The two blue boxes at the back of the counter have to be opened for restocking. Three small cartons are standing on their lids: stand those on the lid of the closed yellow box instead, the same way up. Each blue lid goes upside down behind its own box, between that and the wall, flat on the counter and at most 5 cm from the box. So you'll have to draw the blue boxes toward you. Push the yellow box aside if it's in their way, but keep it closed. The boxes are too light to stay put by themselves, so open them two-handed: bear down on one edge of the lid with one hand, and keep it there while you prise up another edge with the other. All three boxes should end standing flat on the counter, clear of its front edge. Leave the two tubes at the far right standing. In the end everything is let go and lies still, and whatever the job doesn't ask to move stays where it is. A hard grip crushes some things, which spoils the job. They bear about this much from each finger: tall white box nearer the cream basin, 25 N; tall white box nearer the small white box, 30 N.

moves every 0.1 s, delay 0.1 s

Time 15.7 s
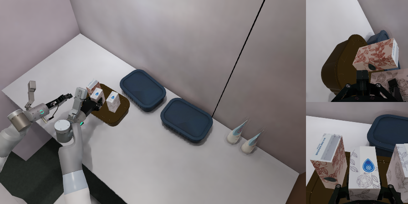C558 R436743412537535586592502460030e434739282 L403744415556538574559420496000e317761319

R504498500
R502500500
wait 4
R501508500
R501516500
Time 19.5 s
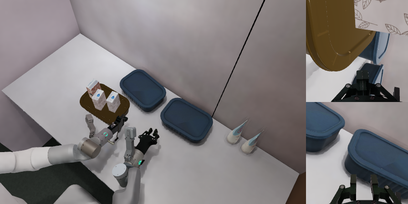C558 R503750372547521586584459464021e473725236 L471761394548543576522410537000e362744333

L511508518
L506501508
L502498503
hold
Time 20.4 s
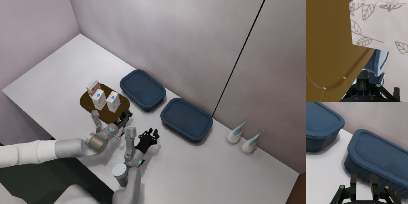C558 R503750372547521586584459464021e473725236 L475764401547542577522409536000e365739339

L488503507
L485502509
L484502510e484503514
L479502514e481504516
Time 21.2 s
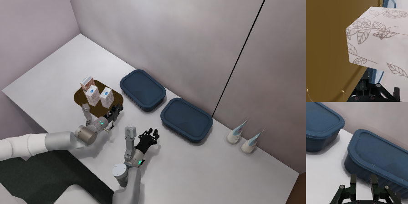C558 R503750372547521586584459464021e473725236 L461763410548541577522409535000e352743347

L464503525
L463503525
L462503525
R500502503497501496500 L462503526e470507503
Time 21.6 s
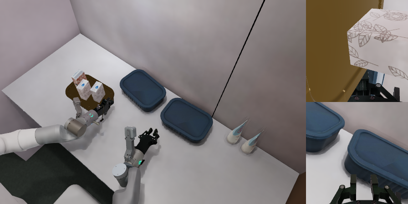C558 R503750372547521586584459464021e473725237 L448764420548542577522409535000e340745352

R500503505494503493500 L462503526e471506501
R499505511490505486500 L461504525
R499507515486506481500 L461503526
R496508519485506480500 L461502527
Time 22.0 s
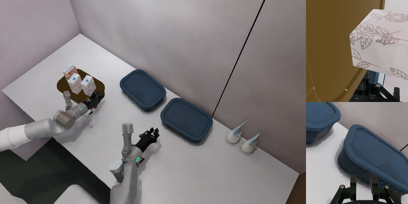C558 R505752373556523580574442465021e473726243 L434764429548542577522409536000e328746354

R497506520485506479500 L462502526
R497506520484506479500 L462501526
R497506519484507479500 L462501526
R498506518485507479500 L461501526e477499498
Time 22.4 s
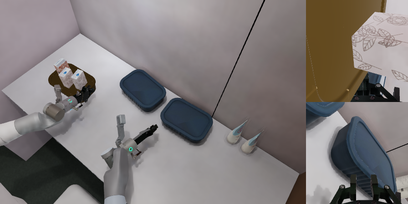C558 R505756380570522568549416476021e469726258 L421764439548542577522409536000e317745355

R499509517484507479500 L462501526e479499497
R503511513484507479500 L463502525
R505511511484506479500 L463501525
R505509507488505484500 L468502521
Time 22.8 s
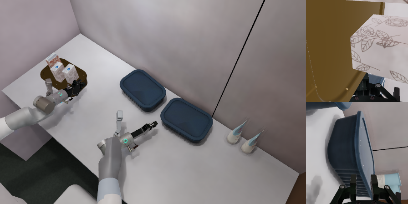C558 R506760384582513555519402494021e462726274 L407764449549542577522409536000e309744355

R502506506492504489500 L472502518
R500502504496502494500 L481502512
R499500502 L486502509e498503496
L493502505e501504496
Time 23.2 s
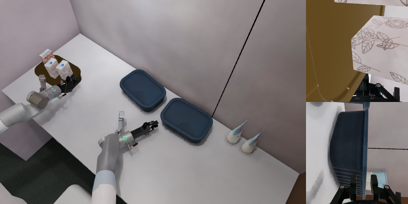C558 R508762386586507550506400504021e456725281 L398764455548541577522409535000e304743355

L496503502
L497503500
L497502500
L498502500
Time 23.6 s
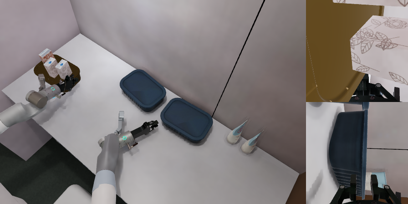C558 R508762386586507550506400504021e456725282 L398764455548542577522409535000e304743355

L498501500
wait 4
R502500502 L505500497
R505500503 L509499494
R510500508 L520496485501503502500
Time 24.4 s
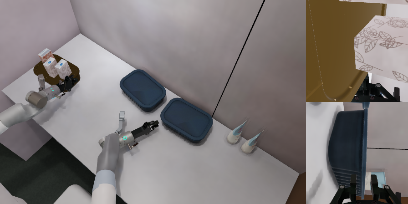C558 R509762386586507550506400504021e455725282 L397765455547542578522409536000e304743355

R514500511501499501500 L529491478504506504500
R514499510 L532483473510514510500
R512499508 L530478469514521516500
R508499507 L526473470517523519500
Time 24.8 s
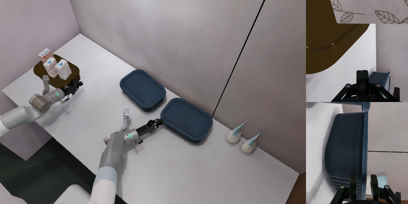C558 R514762389586507551506400503021e454723285 L407761446552541575536410524000e305742356

R506499506 L526473470517524520500
R503499505 L526473469517525520500
R501500503 L525471470518525519500e497482514
R500500502500499500480 L524472470518524519500e501483514
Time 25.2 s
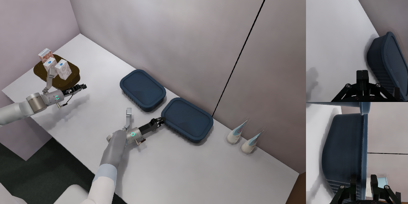C558 R517762391586507551506400503020e452722288 L417752434564541564563424486000e301734362

R500500502500499500480 L524473470517523519500
R500500501500499500489 L519478478513518514500
R500501501500500500493 L513483486509512508500
R499501501500500500493 L506492493504506504500
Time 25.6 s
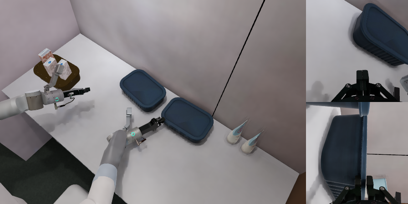C558 R517762391586506551505400503008e452722288 L424743424571545554570446453000e301728367

R499501501500500501493 L504496496
L502498498
L502499498
L502500498
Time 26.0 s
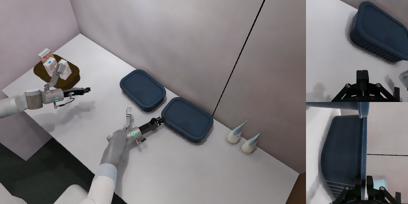C558 R517762392586507551506400503008e452722287 L425742423572546553569449449000e302727368

L502500498
L502500498
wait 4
R497501493500498500493 L505500494501502501500
R495501487500497500493 L510501489502504501500
R493501472500494499493 L519502479504507502500
R490501461500492499493 L527504471506510503500
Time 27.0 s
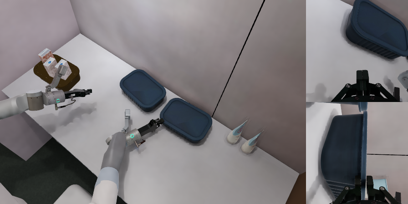C558 R515761389584507554506400503008e457723282 L428742420573546551568451446000e304727368

R489502454499490499493 L532504465506512504500
R488502453499489500493 L531504465505512504500
R488502454499487500493 L531502467506512503500
R487502454499486499493 L531503467506512503500
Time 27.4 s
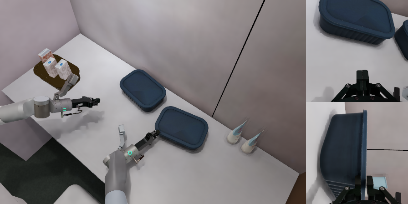C558 R509761373574507566506400504008e472722260 L440744406578546542560460431000e311728369

R487502453499484499493 L531504466506512504500
R486502453500482499493 L531504467506512504500
R488501453499483499493 L531504467506512504500
R488501453499483499493 L530504467506511504500e527503498
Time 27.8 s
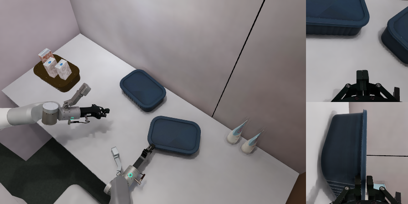C558 R502762356556507583504400505008e479714237 L452746393582547532549470418000e320729370

R488501454499482499493 L531503467506511503500e528503497
R489501453499483499493 L531504466505512503500
R489501453499483499493 L530504467505512504500
R489501454500483500493 L531503468506511504500
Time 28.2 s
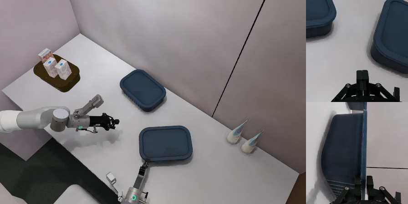C558 R495762338532507595503400506008e481703219 L465748379584549522536479409000e331729369

R489501454500483500493 L531503468506511504500
R489501454499483499493 L531504467506512504500
R490502455499484499493 L531503468507512504500
R491501456499485499493 L530503468507511504500
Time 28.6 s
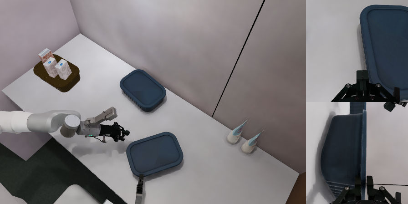C558 R489762321505506600501400506008e478696207 L477750365584553512521489403000e343725368

R494502465499490499493 L530503468506511503500e533491489
R498502473499495499493 L530504468506511503500e533490488
R498501483 L522504476504508503500
R499502489 L515501485503506502500
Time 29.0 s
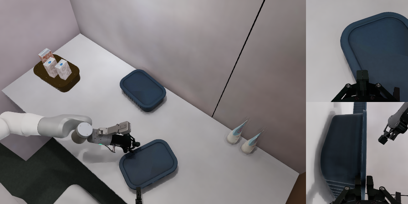C558 R486762309492507599499400507008e475692202 L489751352583556503506498400000e355721364

R498502494 L507500496502502501500
R498502496 L503500500
R498501497
R498501498
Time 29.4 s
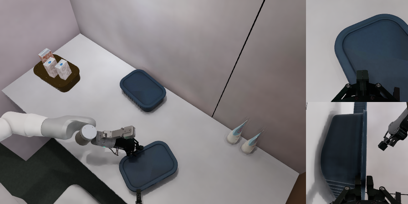C558 R486762308492507599499400507008e475691201 L491751349582557502502500400000e359719363

R498502498
R498502498
R498501498
hold
hold
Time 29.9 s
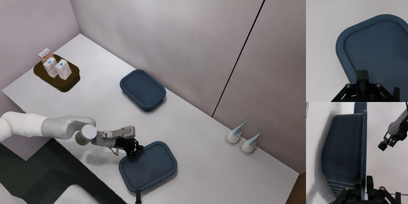C558 R486762307492507599499400507008e475691201 L492751349582557502502500400000e359719363

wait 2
L500505500
L500509500
L499517500
L498523500
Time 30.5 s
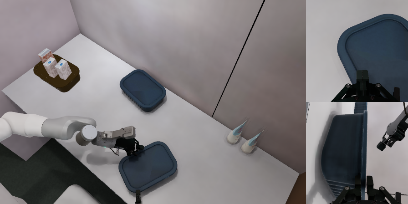C558 R486762307492507599499400507008e475691201 L492753350582557503503501400000e359720363

L498522500
L498517500
L499511499
L499508499
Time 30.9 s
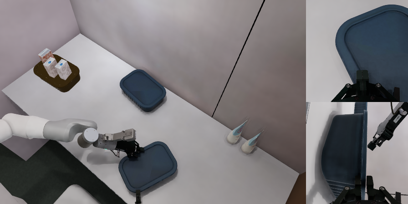C558 R486762307492507599499400507008e475691201 L492760350582557503503501400000e359722362

R500500500500500500514 L499505499
R500499500501500500506 L499504498
L499504498
R502497502 L499503498
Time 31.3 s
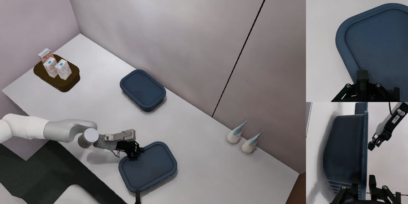C558 R485762307492507599500400507015e475691201 L492760350582557503503501400000e359722362

R502498500 L499503498
R501498498 L499504498
R501497498 L499503497
R501496499500500499500 L500503497
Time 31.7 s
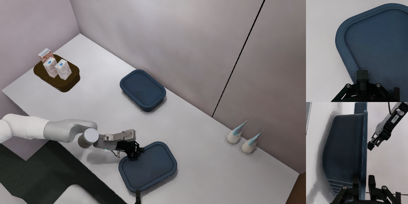C558 R486762306492507599499400507014e475691201 L492760350582557503503501400000e359722362

R500493500 L500503497e501496502
R501489501501501498500 L499503498e501495502
R501485502503501497500 L499503500
R501483503505500496500 L499503500
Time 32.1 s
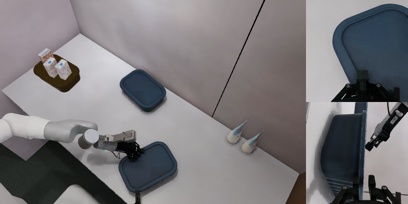C558 R485761306492508599497400508014e474690199 L492760349583556502503500400000e359721362

R500482504506500496500 L499503500
R500482504507501497500 L499503500
R500484506506501498500 L499504499
R500488507504501498500 L499504499
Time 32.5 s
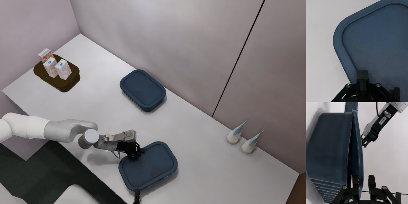C558 R485755307493502600493400501014e473689198 L492760349583556502503500400000e359721362

R500491507503500498500 L499504498
R499493507 L498505498
R500494506502500500486 L498505498
R500495504502500500486 L499505498
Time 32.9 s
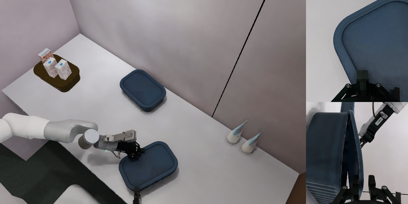C558 R485754308494500600491400499011e474689199 L493760349583556503503500400000e359721362

R500495503502500500493 L498505498
R500495503502500500493 L498505498
R500495503502500500493 L498505498
R500495503 L498505498
R500496502 L498505497
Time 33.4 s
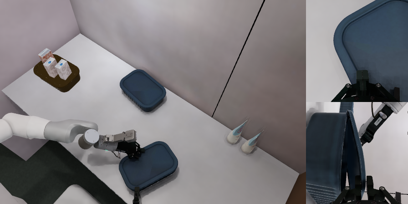C558 R485753309494499600491400499008e474689199 L493760349583556503503501400000e360721362

R500497502 L498505497
R500498501 L498505497
L498505497
L498505497
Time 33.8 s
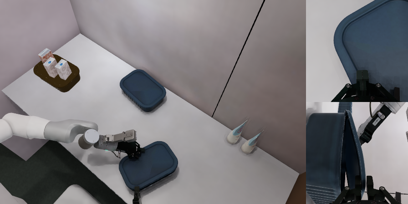C558 R485752309494498600491400497008e474689199 L493760350583556503503501400000e360721362

L498505497
L498505497
L498505496
L498505496
R500498501498500499493 L498505496
R500496502497500498493 L498504496
R499492502495500497493 L498504496
R499490501492500496493 L498504497
R499488501492500495493 L495499499
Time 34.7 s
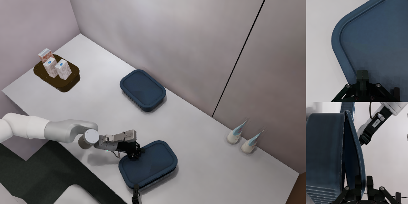C558 R485750310494504600488401503008e472687197 L493760350583556503503501400000e359721362

R499487501493500495493 L492495502
R500487501497500498493 L482484511500500499500
R502486500502500501493 L475472521500498496500
R505489498509500506493 L469464533502495492505
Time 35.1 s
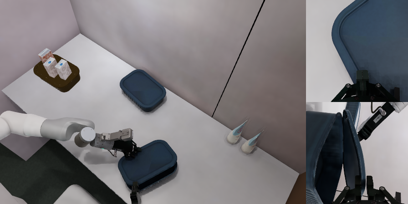C558 R484745312494510599484402509008e469684193 L487757351583556502503500400000e354720365

R507490495514500509493 L466462537504493489505
R509490497513500516493 L470476545513493492507
R510483500512499522493 L477489551521494496507
R514469505508498530493 L485500555528495500509
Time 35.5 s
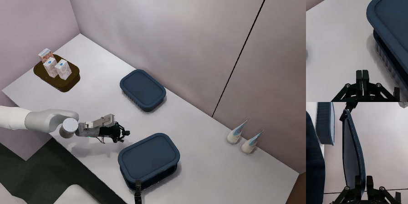C558 R487736312494488599503401488008e471686195 L475747368587546516512512401002e340720372

R516460509503496536493 L489505561533494503507
R521456513501496538493 L492509561534494504510
R524462515500497538493 L492509561534495503506
R513477508500497522493 L495505537520497502500e501500500
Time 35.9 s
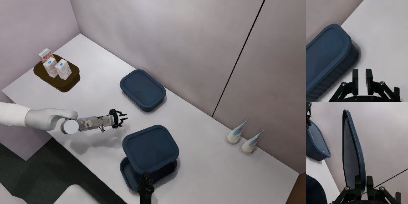C558 R496721317500481598555418484008e471685195 L471750392584535542517556419012e338716374

R514486509498497520493 L499506529519497504505e507502497
R514494508497498518493 L502501517514498502505
R518488512498498521493 L501508523519497504500
R513494510497498519493 L502501517514498502500
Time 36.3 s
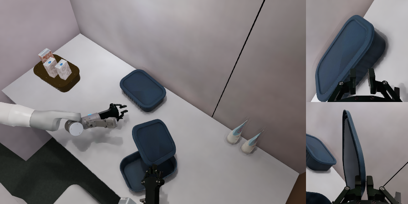C558 R502714321503483599578439487008e471685195 L470753403580526554517576438018e340716374

R520490515497498524493 L506509512518498507500
R529492521495498536493 L512508512527497510500
R534493525497499541493 L518514504531498513500
R533498525497500540493 L521514499530498514500
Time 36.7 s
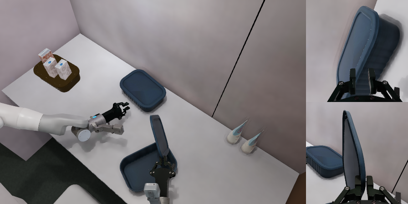C558 R513711328508491599598480491008e474686199 L473758409575516564508594466018e349717370

R532509525497501540493 L517511497522498511500
R532513524498503540493 L512507497515499507500
R532523524497504540493 L506501500508499503500
R533527525497505540493 L502499500
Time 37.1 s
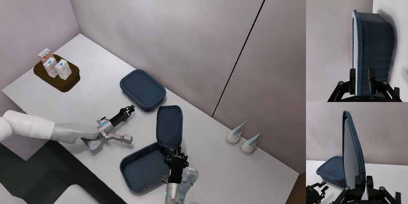C558 R527715339514502599591540487008e479690208 L478762408572508569495600494018e360719362

R532530524497506540493 L501497500
R531532523497506539493 L501497501
R527536519496506536493e505522534 L501497501
R523539516496506533493e502526533 L501497500
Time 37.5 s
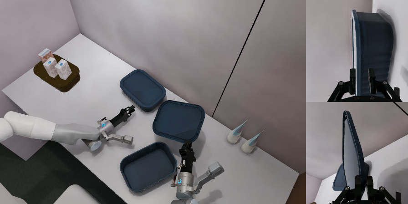C558 R539727348517515597551583478008e483695222 L478763408572508569494600495018e361719362

R515545510495507529493 L501497500
R509551505494506524493 L501497500e497504500
R503549502494505520493 L501498500e497505500
R501552499494506519493 L498503501
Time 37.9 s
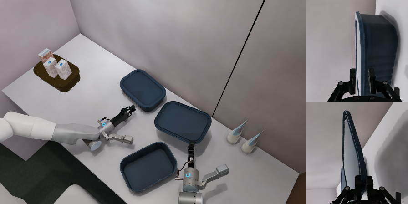C558 R545743353517529594514594469008e483704233 L479761407572506569495600496018e361719362

R499544497496505515493 L499502500
R499532497497504511493
R500516498499502505493
R500506499
